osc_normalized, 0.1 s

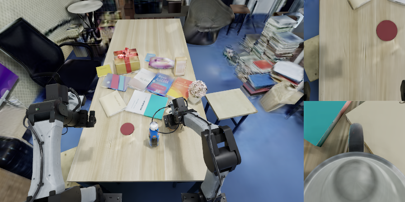R 423 -137 74, 48 13 -87, 26 -97 0, 98. L 273 295 307, 43 1 -90, 2 -100 0, 98. Camera -83 -16 877, 63 1 -78, 0 -100 -2

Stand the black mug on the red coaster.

[-0.001, 0.003, 0.000, -0.001, 0.001, 0.007, -0.93, 0.000, 0.000, 0.000, 0.000, 0.000, 0.000, -1.00]
